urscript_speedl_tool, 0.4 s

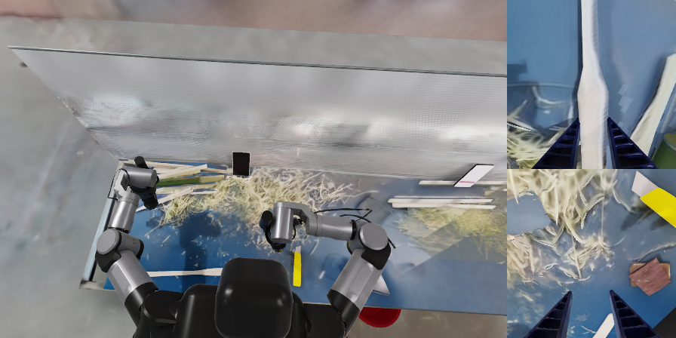R 89 1095 197, 0 100 1, 45 1 -90, 42. L -442 1180 387, -13 99 -5, -37 0 93, 30. Camera 1197, 2 90 43, 100 -2 0

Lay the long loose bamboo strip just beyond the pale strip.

speedl(in_tool([0.000, 0.000, 0.000, 0.00, 0.00, 0.00]), a=5) # right
rq_move(148) # right
speedl(in_tool([0.009, -0.002, -0.035, 0.00, 0.00, 0.00]), a=5) # left
rq_move(227) # left
